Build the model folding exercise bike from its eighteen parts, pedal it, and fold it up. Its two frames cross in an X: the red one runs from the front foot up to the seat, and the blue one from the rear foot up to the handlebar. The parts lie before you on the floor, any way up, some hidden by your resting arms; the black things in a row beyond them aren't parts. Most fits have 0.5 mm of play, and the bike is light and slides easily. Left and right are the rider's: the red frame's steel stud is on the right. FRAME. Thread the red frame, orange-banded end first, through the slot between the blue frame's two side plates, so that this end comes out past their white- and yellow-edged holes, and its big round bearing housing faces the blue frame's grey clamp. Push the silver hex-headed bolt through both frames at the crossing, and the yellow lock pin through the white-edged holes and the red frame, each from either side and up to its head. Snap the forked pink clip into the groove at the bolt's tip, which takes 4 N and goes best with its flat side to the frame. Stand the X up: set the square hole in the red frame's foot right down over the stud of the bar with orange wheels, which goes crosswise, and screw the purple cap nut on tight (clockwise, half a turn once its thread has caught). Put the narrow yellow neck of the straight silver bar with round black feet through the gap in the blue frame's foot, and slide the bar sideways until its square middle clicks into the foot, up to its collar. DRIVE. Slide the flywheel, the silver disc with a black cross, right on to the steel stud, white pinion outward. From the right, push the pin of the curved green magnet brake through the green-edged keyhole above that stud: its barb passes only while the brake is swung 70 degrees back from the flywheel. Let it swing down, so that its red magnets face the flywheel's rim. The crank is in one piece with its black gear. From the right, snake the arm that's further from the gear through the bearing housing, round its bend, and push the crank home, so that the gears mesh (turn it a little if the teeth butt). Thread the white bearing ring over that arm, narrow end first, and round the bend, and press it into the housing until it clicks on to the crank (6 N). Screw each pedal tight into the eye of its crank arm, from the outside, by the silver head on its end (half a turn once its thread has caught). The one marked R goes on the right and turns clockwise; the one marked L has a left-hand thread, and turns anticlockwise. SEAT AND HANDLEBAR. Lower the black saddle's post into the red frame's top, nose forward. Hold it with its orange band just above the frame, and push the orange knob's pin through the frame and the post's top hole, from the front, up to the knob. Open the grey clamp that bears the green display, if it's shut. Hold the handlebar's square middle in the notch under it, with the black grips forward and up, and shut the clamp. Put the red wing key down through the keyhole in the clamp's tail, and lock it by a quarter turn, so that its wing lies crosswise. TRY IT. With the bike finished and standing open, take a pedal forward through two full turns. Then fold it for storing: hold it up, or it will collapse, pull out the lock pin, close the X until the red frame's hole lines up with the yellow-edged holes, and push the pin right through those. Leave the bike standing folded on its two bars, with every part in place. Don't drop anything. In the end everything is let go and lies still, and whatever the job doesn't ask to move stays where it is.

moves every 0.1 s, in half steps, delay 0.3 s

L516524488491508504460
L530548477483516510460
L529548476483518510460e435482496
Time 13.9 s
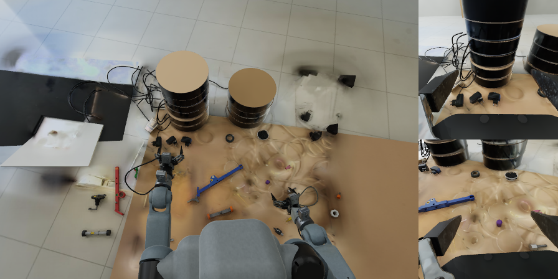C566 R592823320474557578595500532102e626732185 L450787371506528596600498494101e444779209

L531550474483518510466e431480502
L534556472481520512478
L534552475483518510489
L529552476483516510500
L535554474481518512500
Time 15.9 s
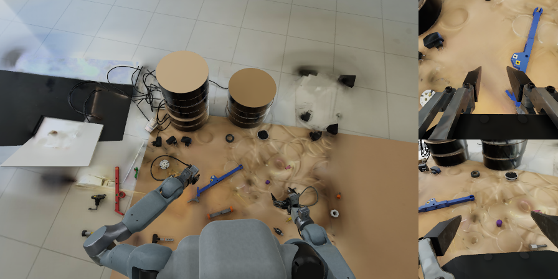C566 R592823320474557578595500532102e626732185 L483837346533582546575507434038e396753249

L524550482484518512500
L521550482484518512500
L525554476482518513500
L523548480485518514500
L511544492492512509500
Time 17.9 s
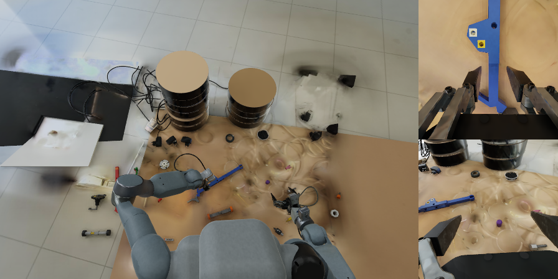C566 R592823320474557578595500532102e626732185 L497868335525596512552497415038e416737297

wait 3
L505518504500500500491
L511532504501500502491
L510536500501500502494
L506530498e526502515
L501524502e524494519
L498520504
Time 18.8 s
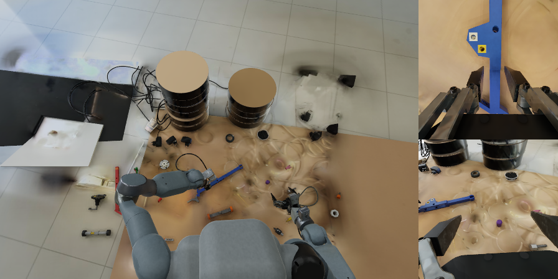C566 R592823320474557578595500532102e626732185 L499872336525596513552498415030e419738298

L498516504
L500514500
L502516499e517496512
L502516499e521494514
L498512501
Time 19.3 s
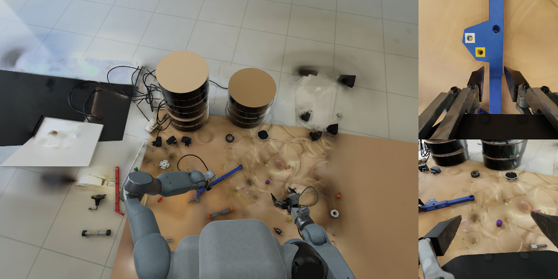C566 R592823320474557578595500532102e626732185 L500877337524596513552498415029e424739301

L495508504
L498504501
hold
L502502496500502500470
L500502497500502500470
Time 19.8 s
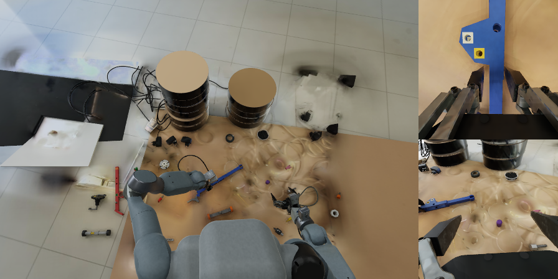C566 R592823320474557578595500532102e626732185 L501879337524596513552498415029e427739302

L500502497500500500481
L500502497500500500483
L500502497500500500483
L500502497500500500483
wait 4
L499472498
L499442498
L502422503
L506440505
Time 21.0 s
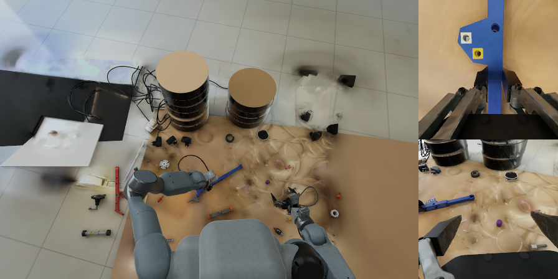C566 R592823320474557578595500532102e626732185 L501879336524596513552499415018e427738303

R475494496500490510460 L511444494499500486490e467456502
R451488492499478518460 L509436486499500476490e447452490
R462490493501482514460 L500444490502502479490
R458490494500480517460 L508444484501502474490
R440486490500474523469 L515438476501500464490
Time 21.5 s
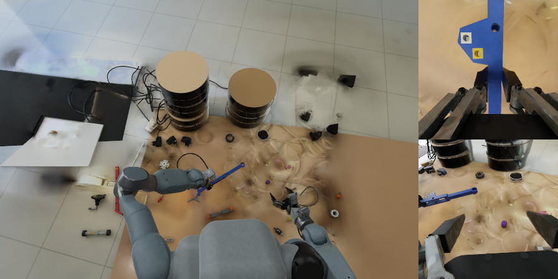C566 R588822320467555576593505537083e627732186 L502864335530594513552495415018e419730303

R436484491501470524482 L509434476500500460490
R433486488499470526494 L508434474500500460490
R434488489499470526500 L510434477500500460490
R433486490499470526500 L512436476500500460490
R436486491499470526500 L512436476501500462490
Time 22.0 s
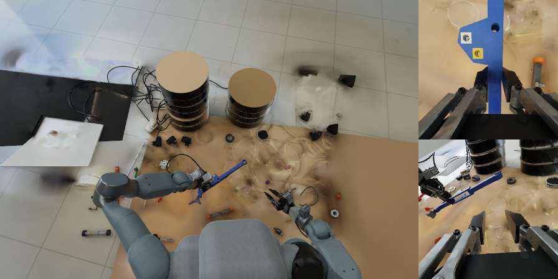C566 R573818317440546566579523557032e632733194 L505849330557581513548481414018e404723294

R434486492501470524500 L509436476500500463490e463512448
R434488492501472524500 L509436476500500460490e469518448
R434486492500472527500 L510436480500498460490
R434484492500472527500 L507440480500500463490
R434486495499470526500 L507438480501500462490
